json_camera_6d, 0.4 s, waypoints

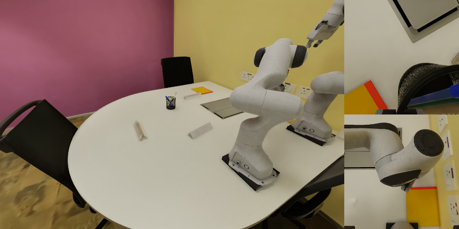R 856 -421 854, -11 72 68, 89 -23 39, 78. L 841 -157 1189, 0 87 50, 5 -50 87, 6. Camera 602, 0 -87 -50
{"right": {"position": [0.856, -0.421, 0.854], "rotation": [-0.439, -0.653, 0.617, 0.891, -0.229, 0.392], "gripper": 0.078}, "left": {"position": [0.841, -0.157, 1.189], "rotation": [-0.999, -0.023, 0.040, 0.047, -0.497, 0.867], "gripper": 0.006}}

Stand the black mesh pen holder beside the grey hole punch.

{"right": {"position": [0.856, -0.421, 0.854], "rotation": [-0.439, -0.653, 0.617, 0.891, -0.230, 0.392], "gripper": 0.078}, "left": {"position": [0.878, -0.126, 1.221], "rotation": [-0.999, -0.021, 0.038, 0.043, -0.493, 0.869], "gripper": 0.000}}
